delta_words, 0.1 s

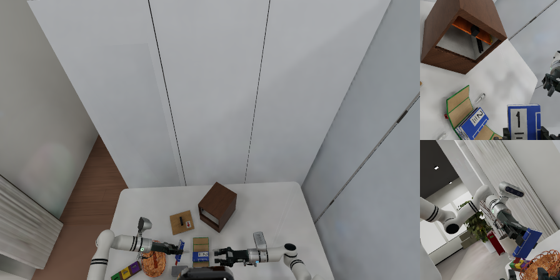R 2 1054 279, -100 0 -3, -3 50 87, 33. L -183 1070 316, 83 55 4, 48 -68 -55, 41. Camera 1271, -2 72 69, 100 3 0

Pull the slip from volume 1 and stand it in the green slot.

R left 4 tipaway 0 close 1 L right 40 up 31 near 4 tipaway 10 cw 5 tipright 15 close 12
